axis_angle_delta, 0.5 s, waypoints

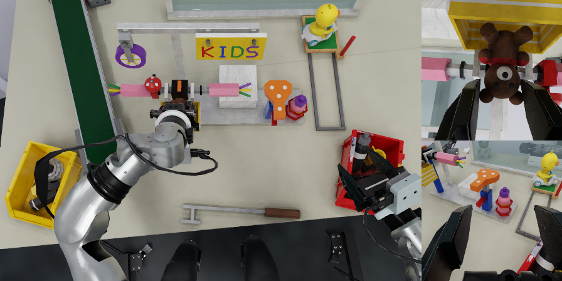R 276 -257 199, 88 44 -16, 44 -90 0, 59. L 404 72 174, 71 -5 -70, 2 100 -5, 35. Camera 138 14 821, 28 0 -96, -2 -100 0

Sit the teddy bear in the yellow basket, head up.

right rotation: -0.05 -0.70 0.72 0.1; gripper: 6.0
left position: 0.1 0.1 -1.8; rotation: 0.31 -0.95 0.01 0.3; gripper: 2.4
